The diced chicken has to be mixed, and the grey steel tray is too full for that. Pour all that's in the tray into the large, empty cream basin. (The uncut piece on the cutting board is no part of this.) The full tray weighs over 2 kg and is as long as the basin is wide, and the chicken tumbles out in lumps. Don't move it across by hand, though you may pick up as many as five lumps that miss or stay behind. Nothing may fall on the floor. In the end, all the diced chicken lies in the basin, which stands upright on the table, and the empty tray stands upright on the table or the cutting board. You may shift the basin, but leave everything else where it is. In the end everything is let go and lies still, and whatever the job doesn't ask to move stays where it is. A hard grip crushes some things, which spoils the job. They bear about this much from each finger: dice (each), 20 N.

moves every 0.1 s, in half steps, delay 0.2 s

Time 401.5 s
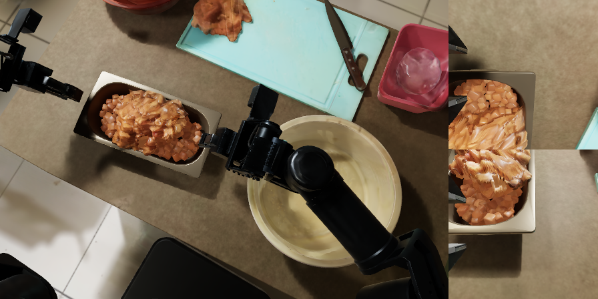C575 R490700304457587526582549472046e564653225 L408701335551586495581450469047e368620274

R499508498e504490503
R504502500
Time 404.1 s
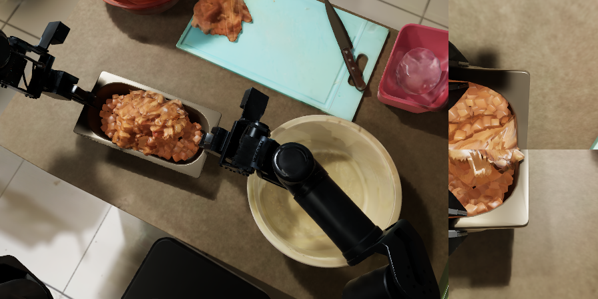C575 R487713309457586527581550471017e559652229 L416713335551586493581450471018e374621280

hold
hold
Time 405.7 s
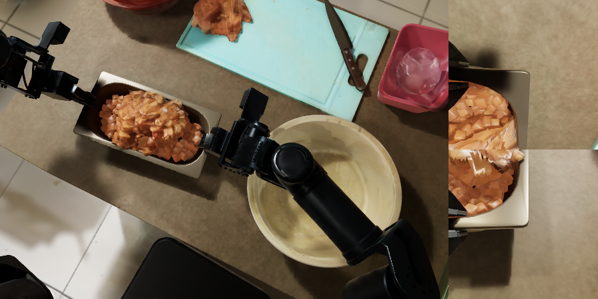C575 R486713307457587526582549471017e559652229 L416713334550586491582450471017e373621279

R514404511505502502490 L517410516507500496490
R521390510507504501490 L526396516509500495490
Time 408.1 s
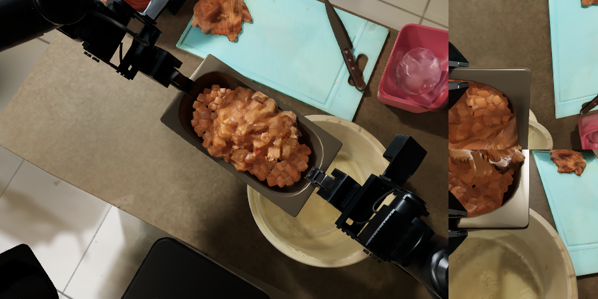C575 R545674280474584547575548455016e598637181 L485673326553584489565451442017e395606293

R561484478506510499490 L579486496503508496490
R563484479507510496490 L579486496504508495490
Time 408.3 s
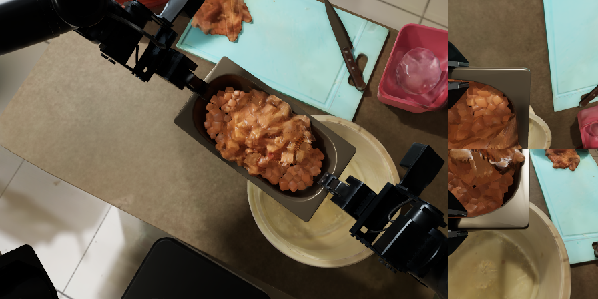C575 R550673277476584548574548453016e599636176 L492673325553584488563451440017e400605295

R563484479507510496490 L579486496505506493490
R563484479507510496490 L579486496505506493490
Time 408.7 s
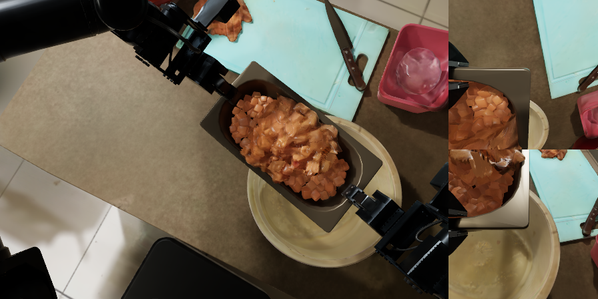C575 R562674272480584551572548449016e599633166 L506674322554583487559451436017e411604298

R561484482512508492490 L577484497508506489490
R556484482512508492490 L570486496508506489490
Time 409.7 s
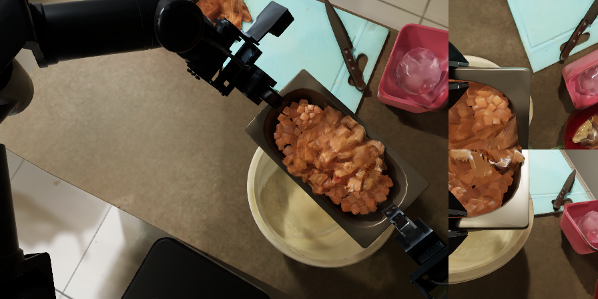C575 R579674264493580560572546448016e598623150 L528675319561579489548452427017e424605300

R519484502510502493490 L525482505508500489490
R519484502510504493490 L525482505508502489490
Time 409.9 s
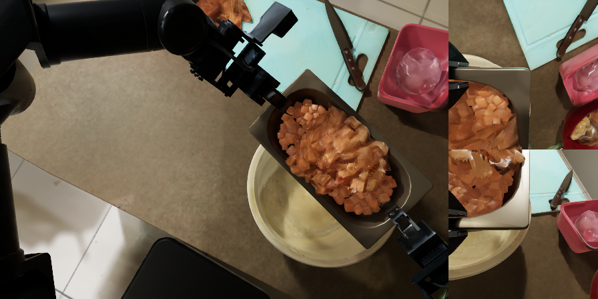C575 R581674264494579562572546448016e598622148 L530674319562578490547453426017e425605300

R518484500510504493490 L524482503506502490490
R520484499510502493490 L526482502508500489490
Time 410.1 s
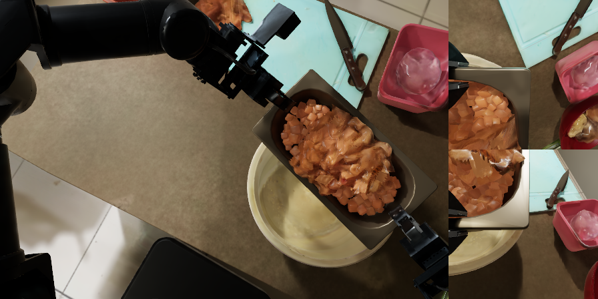C575 R582674263496577563573545449016e597621147 L531674319564577491545453424017e425606300

R521484501509502491490 L526482502508500489490
R519486502509502491490 L524482503508502489490
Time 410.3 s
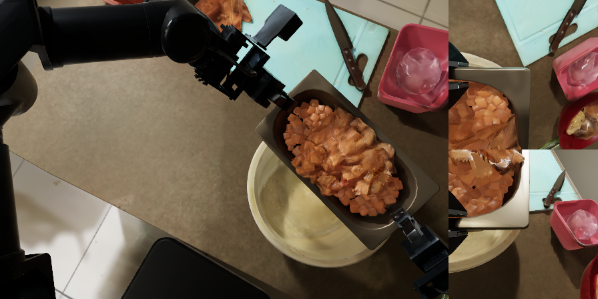C575 R583674263499576565574545449016e597620145 L533675319565575492544454423017e425606300

R517484503510502493490 L525480505508502489490
R518484500510504493490 L527480504508500489490
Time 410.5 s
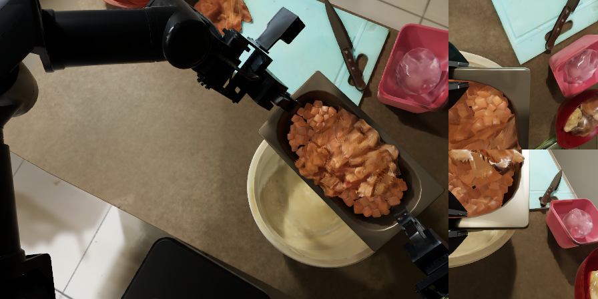C575 R585674262501575566575544450016e596619144 L535675319567574493542455422017e425607300

R514484502508502494490 L521480505506500490490
R513484503508502494490 L518480504506500490490
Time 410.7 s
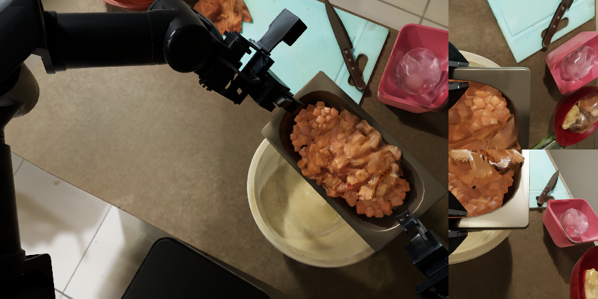C575 R586674262503573568575543450016e596618143 L536675319569573494541455420017e425608301

R515484503510502493490 L521478505506500490490
R513484504508502494490 L519478506506500490490
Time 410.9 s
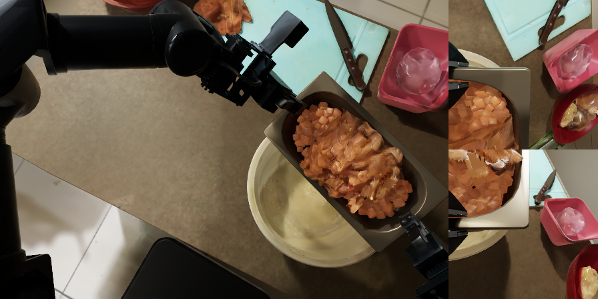C575 R587674261504573569576543450016e595617141 L537675318570572495540456420017e425608301

R515484503508502494490 L521478505506500490490
R515484503510502493490 L522478504506500490490
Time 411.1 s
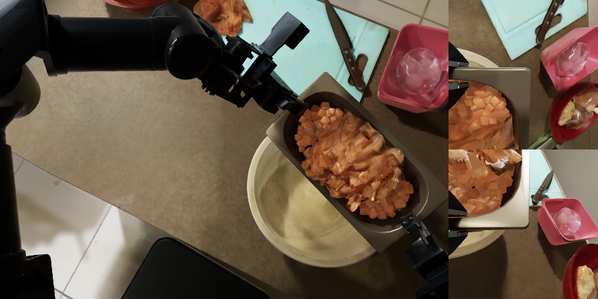C575 R587674261506571570576542451016e595616141 L538675318571570496539456419017e425609301

R513484504508502494490 L519476506505500493490
R510482506505502497490 L513478507504500494490
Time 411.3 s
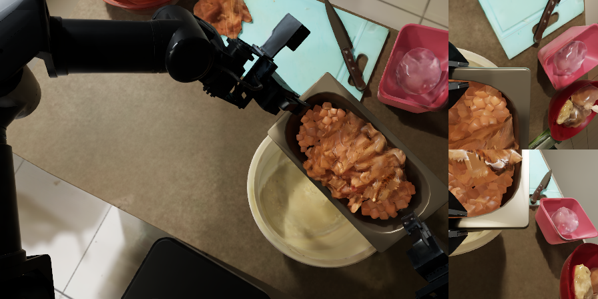C575 R588674261507570571577542451016e595616140 L539675318572569496538457418017e425609301

R506482508 L511476508504500494490
R506482508 L511476508502500495490
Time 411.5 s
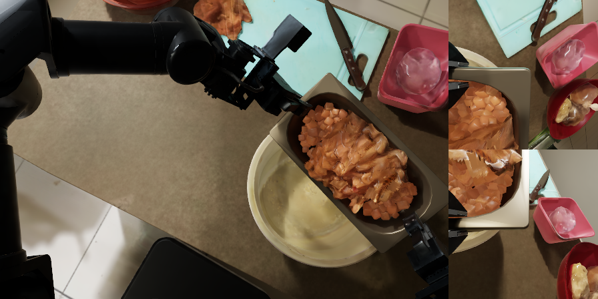C575 R589675260508570571577541451016e595615139 L540675318572569496537457418017e425609301

R506482508 L510476506
R506482508 L509476509
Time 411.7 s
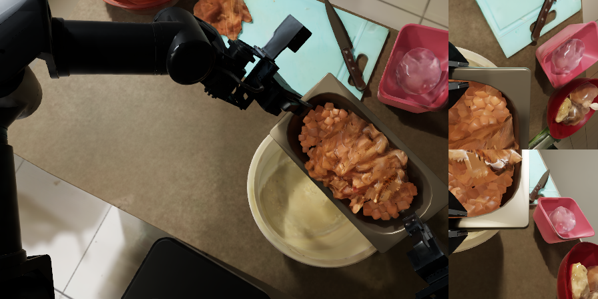C575 R589675260508570571577541451016e595615139 L540675318572569496537457418017e425609301

R506484508 L508480507
R505488506 L507484505
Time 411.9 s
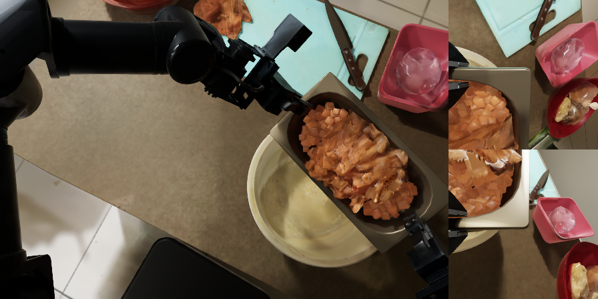C575 R589674261508569572577542451016e595615139 L540674318573568496537457418017e425609301

R502492504 L504492503
R501496502 L503496501
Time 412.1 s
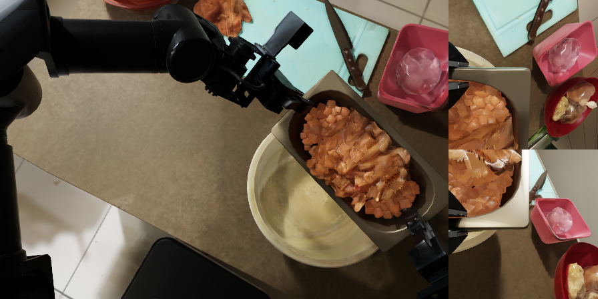C575 R589673261509569572577542451016e594615139 L541673319573568497536457418017e425609301

hold
hold
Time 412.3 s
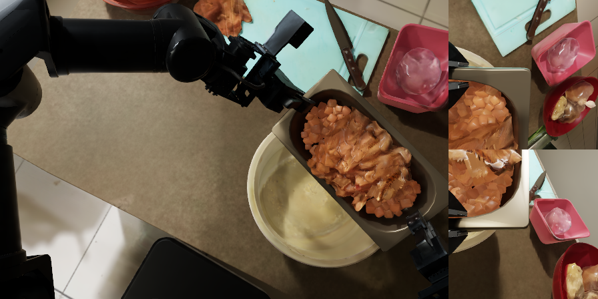C575 R589673261509568572577542451016e594615139 L541673319574568497536457418017e425609301

hold
R501498502504500494490 L500498500506498495490
R501496502508500489490 L503496501510498488490
R497502499512498485490 L499502498512500485490
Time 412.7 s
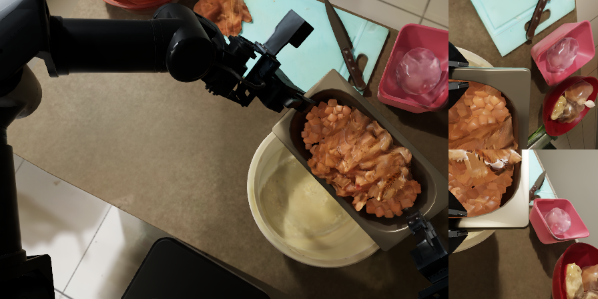C575 R590672262510567574578541452016e594615139 L541672319575566499536458417017e424609301

R495508496515498481490 L497508495515502481490
R495510496518500477490 L497508495519502477490
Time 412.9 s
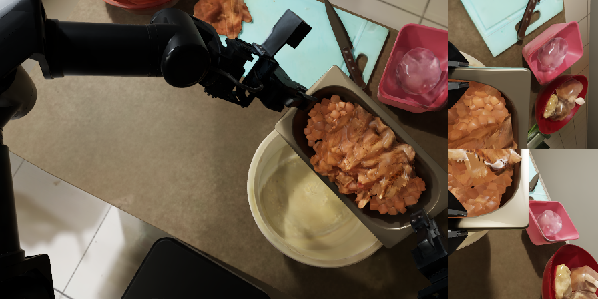C575 R591670263514562577580539454016e594614138 L542671320579561502534460415017e421611301

R495512494519500475490 L496510493521502476490
R494516492520500474490 L495514491522500473490
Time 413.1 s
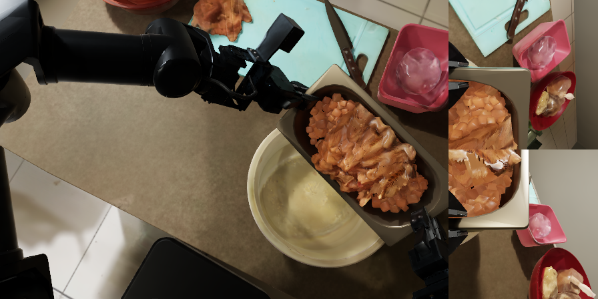C575 R591670263519554582584535457016e593614137 L542670321584553507530463412017e417614301

R494520492520500474490 L495518489522500473490
R493526490519500475490 L493524490521500476490
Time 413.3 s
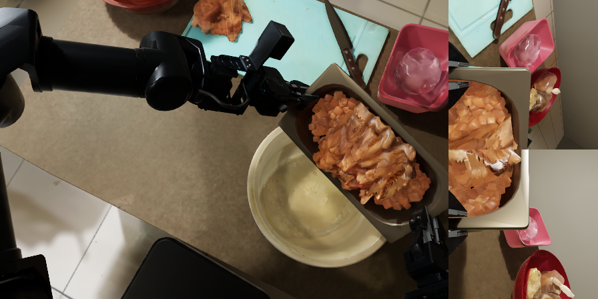C575 R591669263525544586587529460016e593615137 L543669321590543511526469409017e414618300

R491528491519500475490 L493524490521500476490
R494526492518500477490 L495524489519500477490
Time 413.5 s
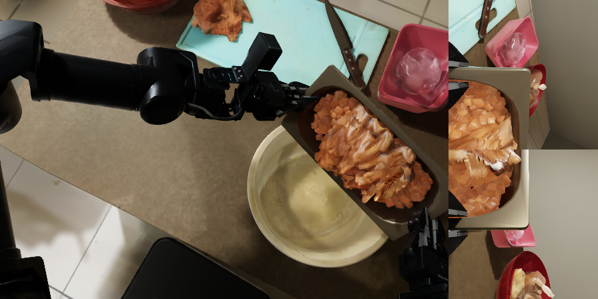C575 R591669263529533590590523463016e594617138 L543670321593532514523474406017e412622300

R492526493517500480490 L493522490519500479490
R495520494514502484490 L495518491515500481490
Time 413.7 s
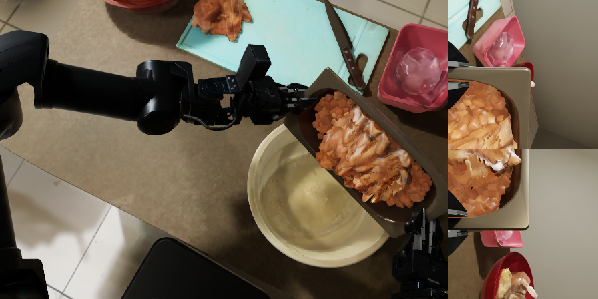C575 R591670263531523592592517464016e594621139 L542671320596522516521480404017e411627299

R495514496512502485490 L496514493514500484490
R495510496511500486490 L498510492512500485490
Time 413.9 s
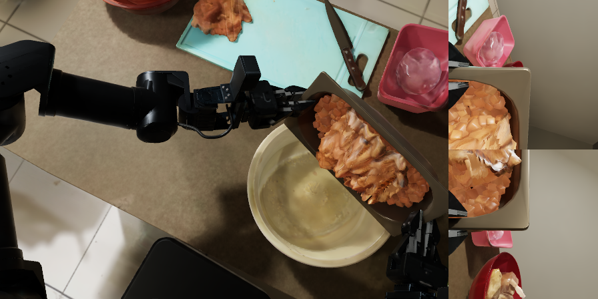C575 R591671263533515593593513465016e595624140 L542671320597514518520484403017e411631299

R497508495511500486490 L499508494511500487490
R497508495510500488490 L499508494511500487490
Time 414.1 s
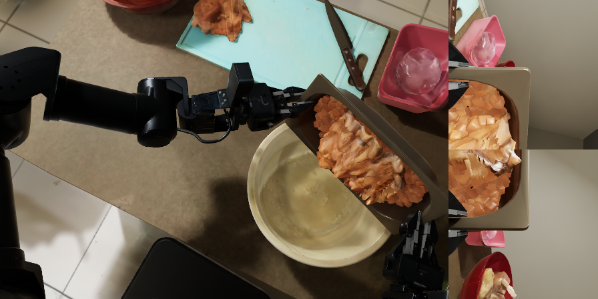C575 R591671263534509594594509466016e595627142 L542671320598507518519488403017e412633298

R496508497510502488490 L499506494511500487490
R496506497510502488490 L497506495510500488490
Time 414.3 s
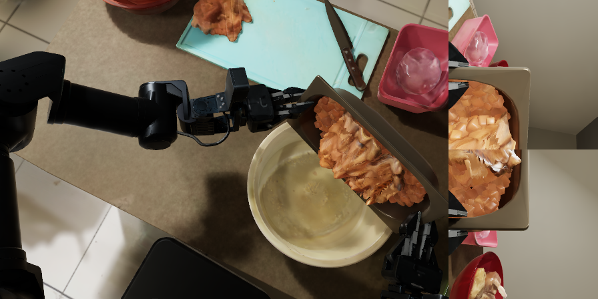C575 R591671262534503594594506466016e595629142 L542671320598501518518491402017e412636298

R495506496508500489490 L499506494510500488490
R497504495510500488490 L499504494510500488490
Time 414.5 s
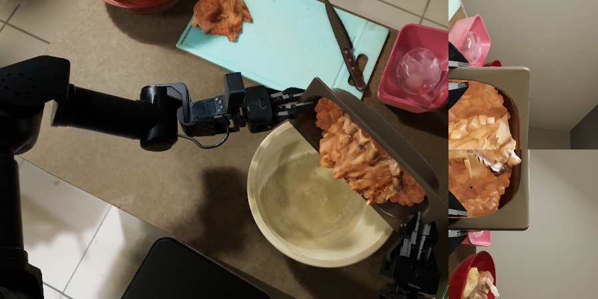C575 R590671262534498594594503466016e595631143 L541671320598496518518494402017e413638297

R496504497510500488490 L499502494510500488490
R496506497510502488490 L500502496510500488490
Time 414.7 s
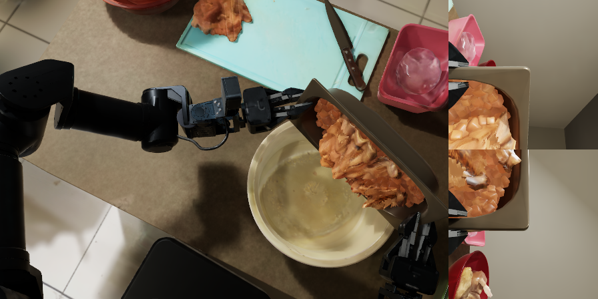C575 R590670262533492594594499466016e595633144 L541671320598491517517497402017e415640297

R496506497510502488490 L500504496511500486490
R498508496510500488490 L499506494511500486490
